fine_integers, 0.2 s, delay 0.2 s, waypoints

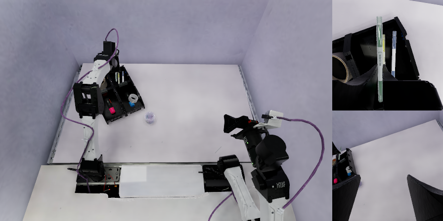R 136 -287 336, 100 4 -9, 1 -93 -38, 82. L 598 277 107, 67 10 -74, 13 -99 -1, 8. Camera -183 2 942, 51 -3 -86, -2 -100 2
13588,-28653,33644,-20962,3631,-19001,8220,59845,27683,10709,-28676,-1836,-11074,830

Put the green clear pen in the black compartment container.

13583,-28645,33673,-20953,3615,-19010,8220,60344,26965,7318,-29043,-432,-11785,0
